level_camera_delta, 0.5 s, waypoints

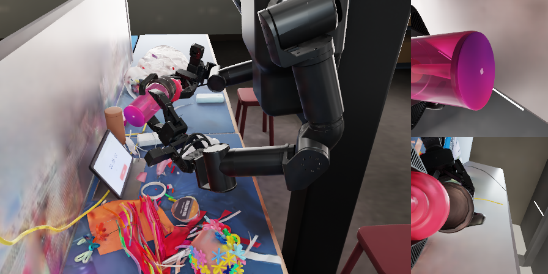R -123 455 1095, -36 -5 -93, -90 -25 36, 79. L -179 434 982, -60 -53 60, 43 -84 -33, 76. Camera 765, 0 50 86, 100 0 0

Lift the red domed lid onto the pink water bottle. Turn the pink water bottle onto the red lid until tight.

R500470480500499499494 L500500500500500500459
